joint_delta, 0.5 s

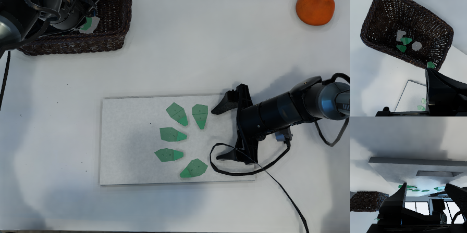R joints 20 114 -45 76 41 37, 251 -66 26, -6 65 -75, -100 -9 0, 95. L joints -14 105 -84 6 53 -47, 428 222 168, 34 -1 -94, 48 -86 18, 1. Camera 4 -4 851, 32 4 -95, 3 -100 -3

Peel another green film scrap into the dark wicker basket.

R502524513487460516499 L579581458460411683499
